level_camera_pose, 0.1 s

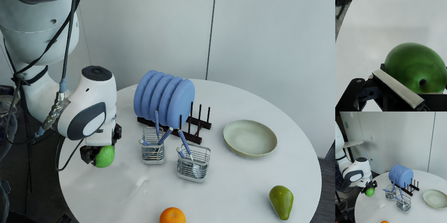R -215 609 571, -16 97 17, 60 -4 80, 77. Camera 710, 0 60 80, 100 0 0
R446652393484597517560496580077

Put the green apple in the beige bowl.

R456635396487596523572493569037
